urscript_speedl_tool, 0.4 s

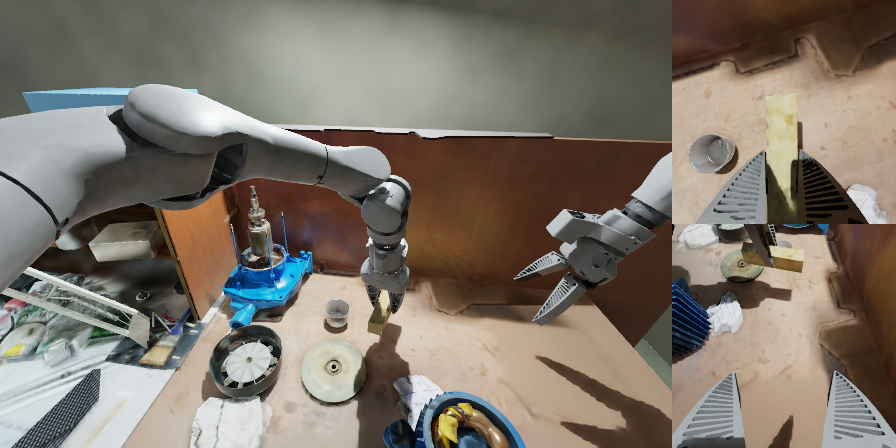R 439 448 450, -40 91 11, 26 0 97, 119. L 127 524 501, 11 97 22, 89 0 -45, 40. Base. Camera 651, 0 50 87, 100 0 0

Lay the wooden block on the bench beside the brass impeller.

speedl(in_tool([0.000, 0.000, 0.000, 0.00, 0.00, 0.00]), a=5) # right
rq_move(0) # right
speedl(in_tool([0.000, 0.000, 0.000, 0.00, 0.00, 0.00]), a=5) # left
rq_move(184) # left
set_base([0.025, -0.041, -0.074])
